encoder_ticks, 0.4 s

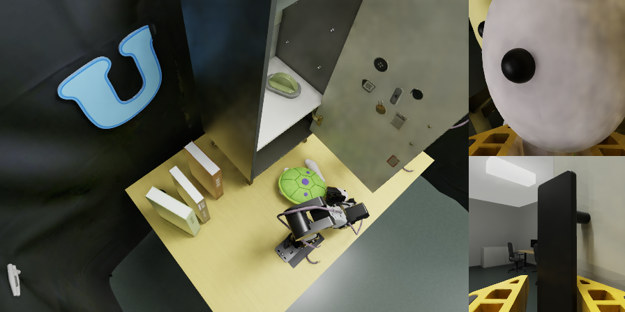R joints 66 57 54 61 -56 51, -39 -55 521, -64 61 47, 69 72 1, 29. L joints -111 71 16 -13 -53 40, 58 82 40, 67 -50 -55, -30 49 -82, 32. Camera -37 668 1264, 35 -29 -89, -64 -77 0
2796,2701,2661,2738,1405,2631,29,785,2854,2233,1905,1447,2507,32

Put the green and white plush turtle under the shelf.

2796,2701,2661,2738,1405,2631,29,808,2664,2403,1593,1451,2534,0
